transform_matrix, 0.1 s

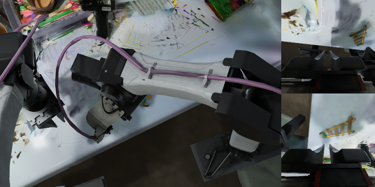R 205 -36 57, -1 -2 -100, 87 50 -2, 18. L 196 173 101, -1 0 -100, 29 -96 0, 18. Camera -1 -1 853, 24 -4 -97, -33 -94 -4
right matrix: -0.501 0.866 -0.006 0.205 0.865 0.501 -0.022 -0.036 -0.016 -0.016 -1.000 0.057; gripper: 0.018
left matrix: 0.957 0.289 -0.008 0.196 0.289 -0.957 -0.001 0.173 -0.008 -0.001 -1.000 0.101; gripper: 0.018

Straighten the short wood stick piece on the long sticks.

right matrix: -0.776 0.631 -0.008 0.201 0.631 0.775 -0.018 -0.016 -0.006 -0.019 -1.000 0.043
left matrix: 0.957 0.289 -0.007 0.196 0.289 -0.957 -0.001 0.173 -0.007 -0.001 -1.000 0.101; gripper: 0.017
